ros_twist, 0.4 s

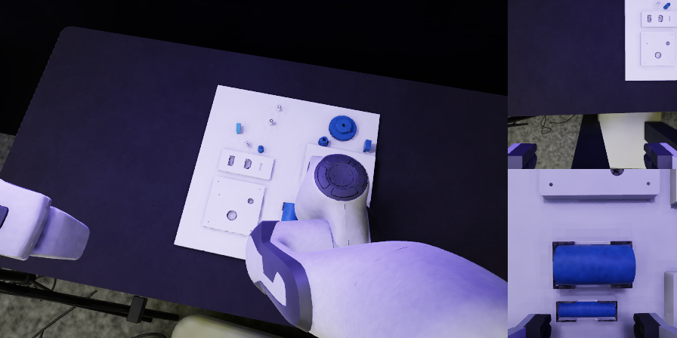R 484 -126 50, 0 0 -100, 100 2 0, 60. L 326 253 314, -1 -1 -100, 1 -100 1, 78. Camera 305 -50 807, 33 7 -94, 22 -98 0

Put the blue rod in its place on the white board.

right_twist: {linear: {x: 0.000, y: -0.001, z: 0.013}, angular: {x: 0.00, y: 0.00, z: 0.00}}
right_gripper: {position: 0.061}
left_twist: {linear: {x: 0.000, y: 0.000, z: 0.000}, angular: {x: 0.00, y: 0.00, z: 0.00}}
left_gripper: {position: 0.078}
